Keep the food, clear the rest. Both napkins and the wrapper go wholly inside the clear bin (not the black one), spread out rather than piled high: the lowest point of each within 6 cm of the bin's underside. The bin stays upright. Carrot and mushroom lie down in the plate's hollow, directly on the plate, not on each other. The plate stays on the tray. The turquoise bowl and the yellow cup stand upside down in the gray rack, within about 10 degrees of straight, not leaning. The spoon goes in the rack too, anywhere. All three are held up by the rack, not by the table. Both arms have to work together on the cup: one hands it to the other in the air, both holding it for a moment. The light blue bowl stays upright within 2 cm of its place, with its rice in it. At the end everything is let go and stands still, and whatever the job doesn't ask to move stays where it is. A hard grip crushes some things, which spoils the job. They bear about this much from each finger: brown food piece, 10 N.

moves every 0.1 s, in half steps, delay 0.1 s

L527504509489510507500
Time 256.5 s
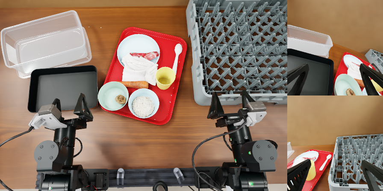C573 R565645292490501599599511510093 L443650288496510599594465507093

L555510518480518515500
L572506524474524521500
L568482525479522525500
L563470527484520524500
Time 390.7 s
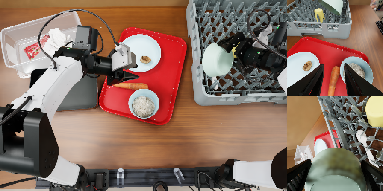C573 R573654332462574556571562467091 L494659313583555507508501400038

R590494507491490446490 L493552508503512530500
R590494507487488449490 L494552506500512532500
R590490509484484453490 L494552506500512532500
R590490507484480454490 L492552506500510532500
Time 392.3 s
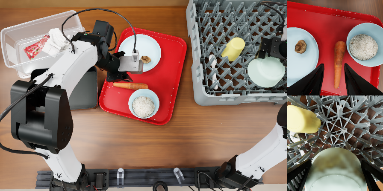C573 R614664328502599514596502473091 L489676317553585498494501400038

R516498514506494496490 L504520495496504507500
R518498515506496496490 L504520495496504507500
R517498512504496495490 L504520495496504507500
R511498510 L506518496496504507500
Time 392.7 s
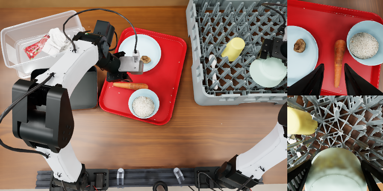C573 R616665328503599514597500474091 L488677317551586497494500400038

R506494513505496497490 L506516494496502505500
R506490515505496497490 L506514494496502505500
R504488512504496499490 L504514493
R504490512504498499490 L504514495
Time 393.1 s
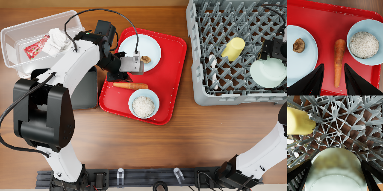C573 R616666328504599513597500475091 L489678316550587496492500400038

R503486511506498500490 L501510496
R501488509
R500490506
R500492506
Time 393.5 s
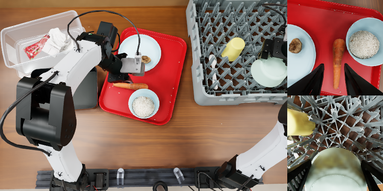C573 R617665329505599515597499475091 L489679316549587495492499400038

R499494504
hold
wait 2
R501528498 L500508494500510500500
R501560496504500499490 L498518487500518500500
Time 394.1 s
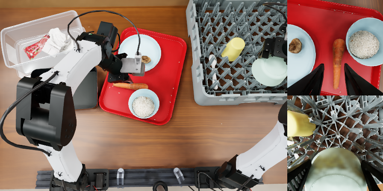C573 R618665331506598517597499476091 L489679316549587494492498400038

R496564486 L499518489503518499500
R489564471492500504490 L498540487503514499500
R491554482 L496562480503510499500
R492542485 L494562475498506499500
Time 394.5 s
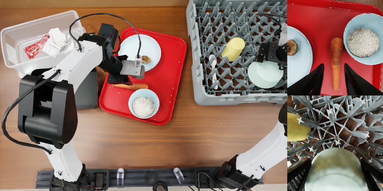C573 R619676331506598519597499475091 L489684315548587494486501401038

R491536482 L494562473494504500500
R492534485 L499556485
R492530485 L500558487
R494520485 L499560483
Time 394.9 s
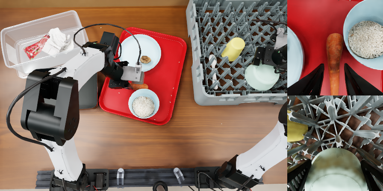C573 R618679330506598519597499475091 L489692314548587493485500401038

R496516488 L500552481
R496514488 L502544482
R496514488496500501514 L503526486
R496514488 L503512491
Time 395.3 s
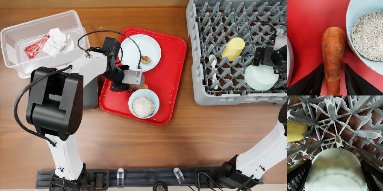C573 R618680330506598518597499476091 L489698313548587492485499401038

R497508497 L503502497
R500502506 L506496502
R506470515 L507496504501502498492
R508440522 L505498504501502498492
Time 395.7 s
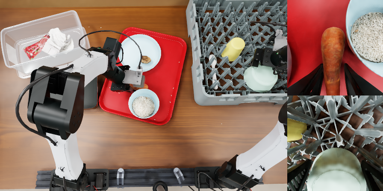C573 R618680329504599516597500476091 L489698313548587491484498401034

R514424528 L503500503501502498484
R513416525505500497500 L503500503501502498484
R507418517 L501500503501502498484
R504428512 L501500503501502498492
